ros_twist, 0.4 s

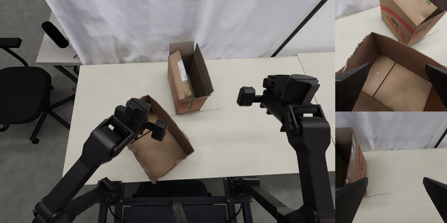R 354 -302 327, 78 -1 -62, -3 -100 -2, 86. L 271 103 272, 54 -27 -80, -41 -91 3, 86. Camera 78 31 848, 35 -1 -94, -2 -100 0

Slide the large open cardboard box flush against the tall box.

right_twist: {linear: {x: 0.000, y: 0.000, z: 0.000}, angular: {x: 0.00, y: 0.00, z: 0.00}}
right_gripper: {position: 0.086}
left_twist: {linear: {x: -0.227, y: -0.157, z: -0.060}, angular: {x: 0.22, y: 0.19, z: -0.61}}
left_gripper: {position: 0.086}
